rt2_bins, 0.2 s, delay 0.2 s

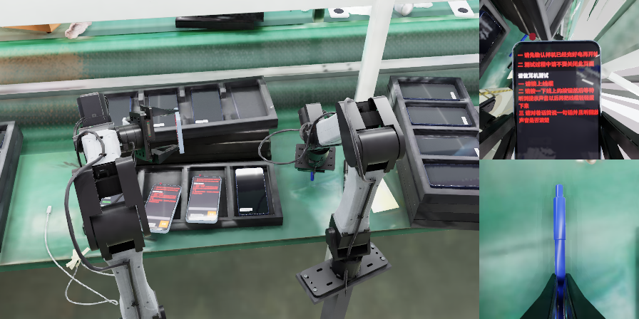R 306 -337 34, 40 -27 -87, -54 -84 1, 9. L 355 24 267, 9 -97 -22, 48 -15 87, 77. Camera -477 270 991, 65 -32 -69, -44 -90 0

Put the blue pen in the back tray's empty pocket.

0 130 131 161 128 129 138 239 128 128 128 128 128 128 124
